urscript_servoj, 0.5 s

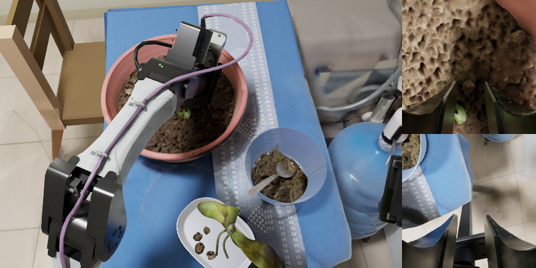R joints -21 58 63 -67 -3 -5, 194 -320 207, 47 -13 -87, -27 -96 0, 31. L joints -28 133 119 -40 0 0, 500 -19 103, 52 -28 -81, -47 -88 1, 32. Camera 53 -2 824, 44 -2 -90, -8 -100 -2
servoj([-0.3748, 1.0107, 1.1074, -1.1619, -0.0510, -0.0866]) # right
rq_move(165) # right
servoj([-0.4885, 2.3226, 2.0747, -0.6927, 0.0086, -0.0037]) # left
rq_move(161) # left

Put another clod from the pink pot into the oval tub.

servoj([-0.4867, 2.3298, 2.0728, -0.7024, 0.0030, 0.0013]) # left
